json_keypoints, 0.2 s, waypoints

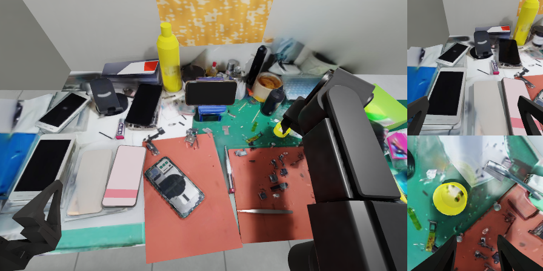R 576 -272 61, 10 -9 -99, -72 -70 -1, 44. L 441 242 148, 94 2 -35, 2 -100 0, 99. Camera 364 -4 422, 52 -9 -85, -6 -100 7
{"right": {"points": [564.5, -260.9, 179.9, 599.0, -249.2, 61.2, 553.1, -293.9, 60.7]}, "left": {"points": [328.1, 239.1, 189.4, 442.1, 182.4, 147.7, 439.2, 301.5, 148.1]}}

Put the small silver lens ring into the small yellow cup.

{"right": {"points": [561.9, -261.0, 170.1, 592.0, -252.1, 51.0, 552.1, -290.6, 50.9]}}
